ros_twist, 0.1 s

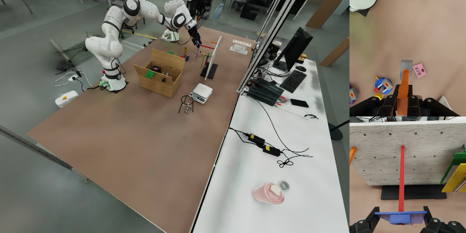R 473 159 211, 65 6 -76, 11 -99 1, 75. L 328 416 336, 6 -8 -100, 82 57 0, 15. Camera 847 -1159 868, -23 55 -81, 88 47 7

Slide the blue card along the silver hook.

right_twist: {linear: {x: 0.048, y: 0.003, z: -0.001}, angular: {x: 0.00, y: 0.00, z: 0.00}}
right_gripper: {position: 0.035}
left_twist: {linear: {x: 0.000, y: 0.000, z: 0.000}, angular: {x: 0.00, y: 0.00, z: 0.00}}
left_gripper: {position: 0.000}
